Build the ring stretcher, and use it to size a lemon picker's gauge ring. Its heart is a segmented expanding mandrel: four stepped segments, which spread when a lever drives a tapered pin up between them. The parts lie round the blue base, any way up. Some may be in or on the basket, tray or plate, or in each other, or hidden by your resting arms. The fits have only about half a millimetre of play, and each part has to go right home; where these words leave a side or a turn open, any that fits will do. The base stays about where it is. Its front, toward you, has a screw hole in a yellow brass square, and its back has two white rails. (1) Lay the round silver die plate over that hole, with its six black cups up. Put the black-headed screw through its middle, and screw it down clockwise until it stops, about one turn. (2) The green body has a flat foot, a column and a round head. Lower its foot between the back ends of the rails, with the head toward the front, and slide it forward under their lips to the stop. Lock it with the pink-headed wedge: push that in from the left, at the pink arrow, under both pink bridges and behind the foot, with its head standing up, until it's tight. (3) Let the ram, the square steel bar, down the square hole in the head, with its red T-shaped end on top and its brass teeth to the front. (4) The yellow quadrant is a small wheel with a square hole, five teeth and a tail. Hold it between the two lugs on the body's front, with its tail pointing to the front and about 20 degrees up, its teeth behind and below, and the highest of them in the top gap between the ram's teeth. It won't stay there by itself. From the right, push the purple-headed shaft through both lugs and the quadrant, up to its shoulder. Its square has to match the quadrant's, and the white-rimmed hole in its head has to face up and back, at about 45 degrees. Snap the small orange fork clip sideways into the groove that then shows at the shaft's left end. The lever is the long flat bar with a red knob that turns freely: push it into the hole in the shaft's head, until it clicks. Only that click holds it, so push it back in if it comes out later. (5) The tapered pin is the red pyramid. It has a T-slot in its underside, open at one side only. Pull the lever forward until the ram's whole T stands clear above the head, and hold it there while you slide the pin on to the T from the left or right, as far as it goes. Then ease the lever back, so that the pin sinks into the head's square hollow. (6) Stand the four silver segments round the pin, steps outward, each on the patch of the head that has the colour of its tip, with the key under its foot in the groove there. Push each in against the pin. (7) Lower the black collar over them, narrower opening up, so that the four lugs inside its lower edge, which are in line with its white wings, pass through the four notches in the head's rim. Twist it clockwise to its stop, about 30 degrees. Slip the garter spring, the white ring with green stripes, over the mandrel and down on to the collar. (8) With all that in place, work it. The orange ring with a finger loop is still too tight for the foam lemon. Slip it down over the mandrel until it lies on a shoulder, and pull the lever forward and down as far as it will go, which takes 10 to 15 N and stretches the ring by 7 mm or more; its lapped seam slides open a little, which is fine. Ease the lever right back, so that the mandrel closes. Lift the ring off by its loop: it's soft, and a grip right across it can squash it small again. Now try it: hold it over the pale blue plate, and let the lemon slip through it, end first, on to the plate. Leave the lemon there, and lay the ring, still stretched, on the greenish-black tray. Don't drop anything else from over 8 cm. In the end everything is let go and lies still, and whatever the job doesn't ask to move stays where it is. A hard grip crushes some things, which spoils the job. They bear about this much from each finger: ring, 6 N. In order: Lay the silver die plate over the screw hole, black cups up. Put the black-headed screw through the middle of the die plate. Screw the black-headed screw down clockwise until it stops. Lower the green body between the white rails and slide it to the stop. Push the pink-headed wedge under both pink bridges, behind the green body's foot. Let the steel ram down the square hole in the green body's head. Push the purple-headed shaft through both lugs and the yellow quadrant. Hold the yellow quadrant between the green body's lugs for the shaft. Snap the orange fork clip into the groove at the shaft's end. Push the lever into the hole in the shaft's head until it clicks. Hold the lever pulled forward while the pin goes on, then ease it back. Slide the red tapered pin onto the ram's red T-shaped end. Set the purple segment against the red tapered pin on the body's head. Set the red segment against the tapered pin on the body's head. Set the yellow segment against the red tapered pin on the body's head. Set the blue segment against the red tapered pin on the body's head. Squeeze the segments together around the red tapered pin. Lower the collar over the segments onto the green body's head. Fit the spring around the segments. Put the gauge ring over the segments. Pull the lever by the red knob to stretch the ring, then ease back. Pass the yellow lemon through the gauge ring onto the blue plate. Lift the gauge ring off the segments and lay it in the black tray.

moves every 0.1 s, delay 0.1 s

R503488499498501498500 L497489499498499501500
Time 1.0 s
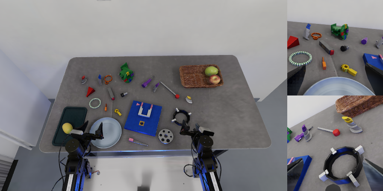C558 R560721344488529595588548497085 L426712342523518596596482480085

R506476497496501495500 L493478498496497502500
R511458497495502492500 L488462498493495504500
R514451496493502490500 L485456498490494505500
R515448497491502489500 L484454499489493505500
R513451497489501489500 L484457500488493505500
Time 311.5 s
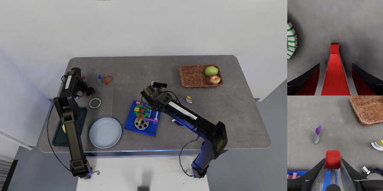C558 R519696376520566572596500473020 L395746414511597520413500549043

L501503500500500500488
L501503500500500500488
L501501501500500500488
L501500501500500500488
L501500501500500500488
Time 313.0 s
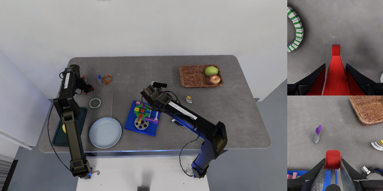C558 R519696376520566572596500473020 L395739414511598519413500549028

L502500502
L502499502
L501500502
hold
hold
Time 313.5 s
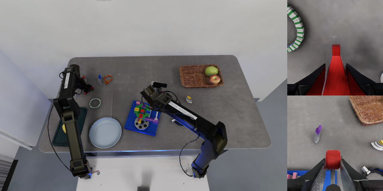C558 R519696376520566572596500473020 L395739414511598519413500549028

hold
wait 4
R499494494
R497488488
R496481481502500500490
R495479475
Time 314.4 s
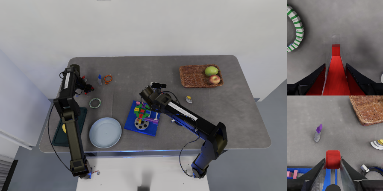C558 R518694373520566572597499474020 L395739414511598519413500550028

R494480472502501500490
R494482471
R494486470502502501490
R494487468
R494490468502502501490
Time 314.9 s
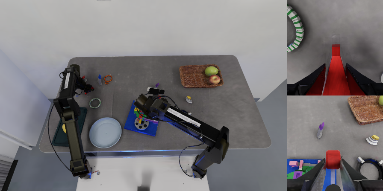C558 R515685361521563575597499474020 L395739414511598519413500550028

R495493470
R497496479501501501490
R498498483
R497499484
R498499485499501501490
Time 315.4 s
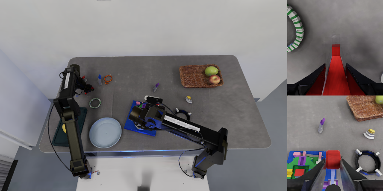C558 R512683350521562576597499474020 L395739414511598519413500550028

R498499488
R499499490498501501490
R499499493
R500499493498501501490
R499500493497501501490
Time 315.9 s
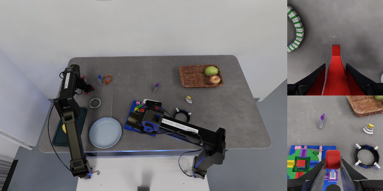C558 R511683345521564574596500474020 L395739414511598519413500550028

R499500492496501501490
R499500492496500501490
R500500494
R501500497
R501499499
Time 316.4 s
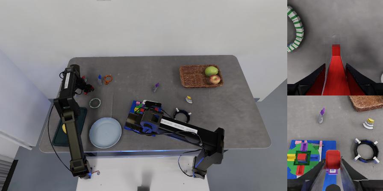C558 R510683342520567572596499474020 L395739414511598519413500550028

R501499499
R502499499
R502499499
hold
hold
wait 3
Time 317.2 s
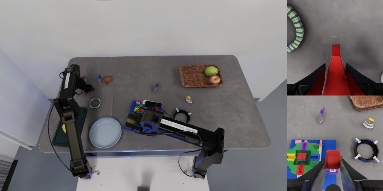C558 R510683342520567571596499473020 L395739414511598519413500550028

L505497502502503501500
L510495504504507503500
L516490506506513506500
L521484509509517508500
L522483509510518510500
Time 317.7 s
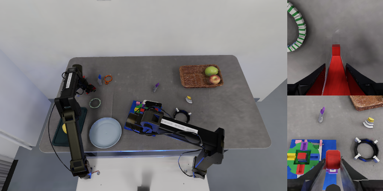C558 R510683342520568571596500473020 L399738415510597521419495559028

L521483508510518510500
L521484507510518511500
L520483507510518511500
L520482506510518511500
L521482505510518511500
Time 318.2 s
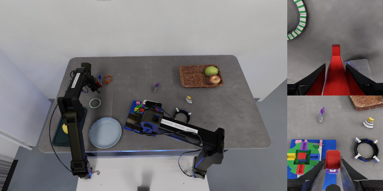C558 R510683342520568571596500473020 L411732417504595531442476578028

L522482504511518511500
L522481504511518511500
L522480503511517511500
L522480501511517512500
L521480500512517512500
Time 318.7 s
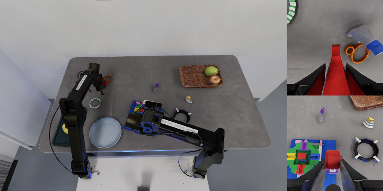C558 R510683342520568571596500473020 L423726417501590543471459586028

L521480499512517512500
L522479498512517512500
L522478497513516512500
L521478496513516512500
L521478495513515513500
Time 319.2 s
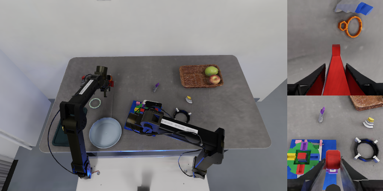C558 R510683342520568571596500473020 L435720414500584555503445584028

L521478493513515513500
L520478491514515513500
L520477490514515513500
L520476489515515513500
L519476487515514513500
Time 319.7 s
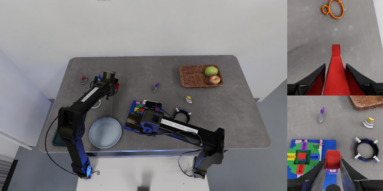C558 R510683342520568571596500473020 L446714407501574567534437570028

L518476486515514512500
L517477485515513512500
L517477483516513513500
L515477481516512513500
L514476479517512513500
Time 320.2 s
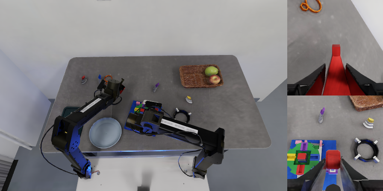C558 R510683342520567571596500473020 L455708398505562578561436547028

L513476478517512512500
L512477477517511513500
L510478474517510513500
L508479473518510512500
L506480471518510512500
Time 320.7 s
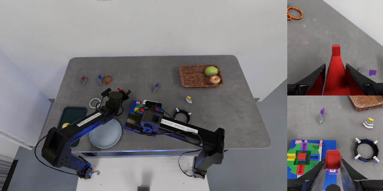C558 R510683342520567571596500473020 L462703384511547587581445520028

L505480470518509512500
L507483476519508512500
L511486483519508512500
L517490491519507511500
L521490496520507511500
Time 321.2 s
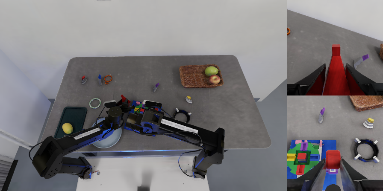C558 R510683342520567571596500473020 L468701372518530594593463494028

L521493496520506511500
L520492493520505511500
L516491490520504510500
L512491489518503508500
L507490491514501505500
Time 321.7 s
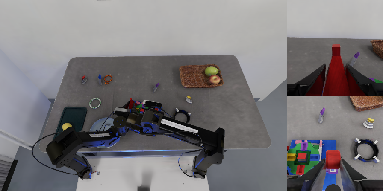C558 R510683342520567571596500473020 L478703368525511596596488477028

L505490493511500502500
L504491494508500501500
L504493495506500501500
L503494495506500500500
L502495495505500499500
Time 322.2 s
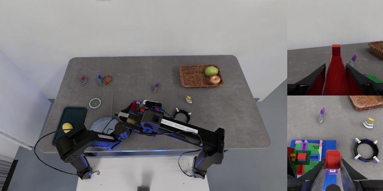C558 R510683342520567571596500473020 L481703365526502597597498474028

L503495496504500498500
L504496497503500498500
L502495498502500498500
L500495498
L499495499
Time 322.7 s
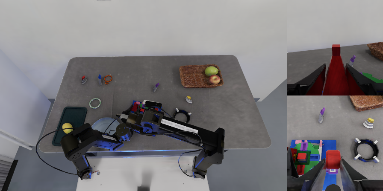C558 R510683342520567571596500473020 L483704364526499597597500474028

L499495499
L499495499
L499496499
L499496499
L499495499
L499495499
L499496499
L499496500
L498496500
L499496500
L499495499
L499495499
L499496500
L498496500
L499496500
L499496499
L499496499
L499496499
L499496500
L499496500
L499496500
L499496500
L500495499
L501495498
L501495498
L501495498
L500495499
L499495500
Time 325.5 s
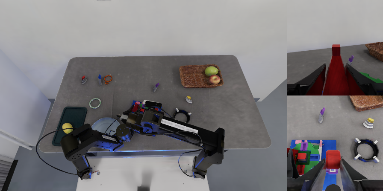C558 R510683342520567571596500473020 L484703363526499596596499474028

L499496500
L499496500
L499496500
L499496500
L499496500
L499496500
L500497500
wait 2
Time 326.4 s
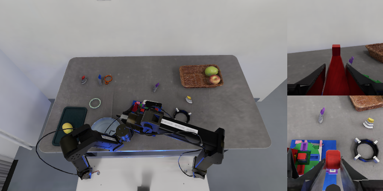C558 R510683342520567571596500473020 L484703363526498596596499474028

L501499500
L501500500
L501501500
L501501500
hold
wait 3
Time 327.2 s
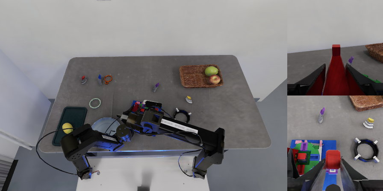C558 R510683342520567571596500473020 L484703363526498597597499474028

L501500500501501500500
L501501500
L501501500
hold
hold
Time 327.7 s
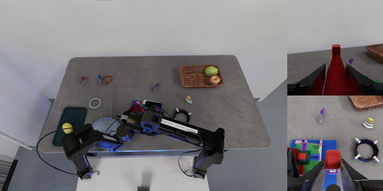C558 R510683342520567571596500473020 L484703363526497597597499474028

hold
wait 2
L502501499
L503502499499501500500
L505501499
L507501498499502500500
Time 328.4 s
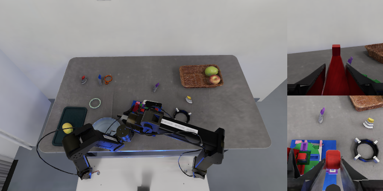C558 R510683342520567571596500473020 L485703363527498596596499473028

L508501498
L508501498500500500500
L507501498
L505500499
L505500499500498500500
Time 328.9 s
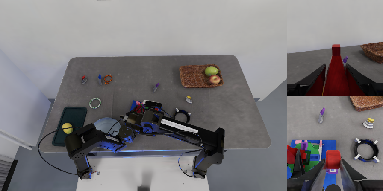C558 R510683342520567571596500473020 L489704362529498596596499471028

L505500499
L506500499
L506500499
L506500499
L505500499
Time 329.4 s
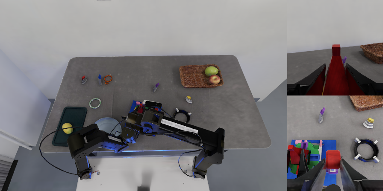C558 R510683342520567571596500473020 L491703361527498596596499473028

L504500499
L503500500
hold
hold
hold
